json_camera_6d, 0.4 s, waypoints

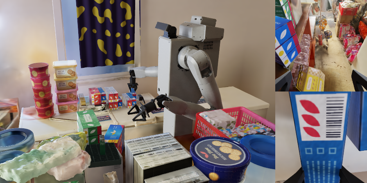R -49 8 2746, 0 94 35, -99 6 -16, 38. L -35 149 1625, -89 43 -17, -33 -32 89, 89. Camera 820, 0 -94 -34
{"right": {"position": [-0.049, 0.008, 2.746], "rotation": [0.171, 0.342, -0.924, -0.985, 0.058, -0.160], "gripper": 0.038}, "left": {"position": [-0.035, 0.149, 1.625], "rotation": [-0.328, -0.842, -0.428, -0.329, -0.323, 0.888], "gripper": 0.089}}

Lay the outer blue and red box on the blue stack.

{"right": {"position": [-0.035, -0.010, 2.703], "rotation": [0.225, 0.339, -0.914, -0.974, 0.075, -0.212], "gripper": 0.000}, "left": {"position": [-0.044, 0.148, 1.649], "rotation": [-0.283, -0.808, -0.517, -0.319, -0.429, 0.845], "gripper": 0.089}}
